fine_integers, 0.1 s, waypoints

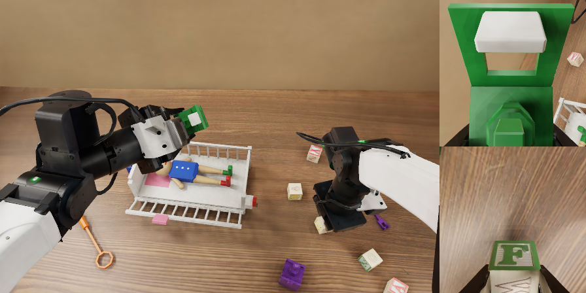R 310 -201 43, 1 3 -100, -96 -29 -2, 29. L 361 92 295, 66 -71 -25, -66 -39 -64, 39. Camera 7 -5 703, 60 6 -80, 5 -100 -4
30972,-20132,4309,-25026,18497,125,2947,36123,9183,29540,17443,-17043,18857,3893

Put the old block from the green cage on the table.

30515,-20711,3406,-25149,18868,197,2736,36150,9211,29532,17400,-17080,18828,2718
